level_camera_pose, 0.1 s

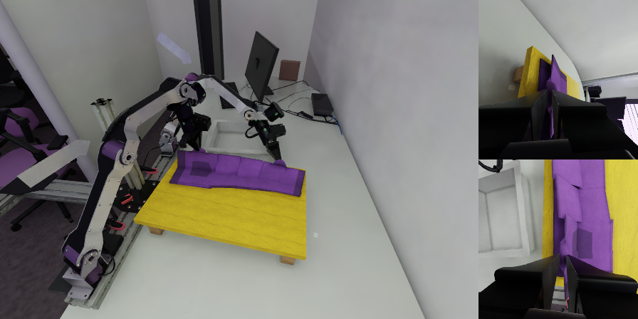R -156 488 651, 16 99 5, -20 9 -98, 12. L 154 538 639, 39 51 -77, -12 -80 -59, 8. Camera 679, 0 64 77, 100 0 0
R461622413516599505480509402012 L539634410539551423488420441008

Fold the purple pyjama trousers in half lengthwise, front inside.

R461622413516599505480509402000 L539634410539551423488420441000
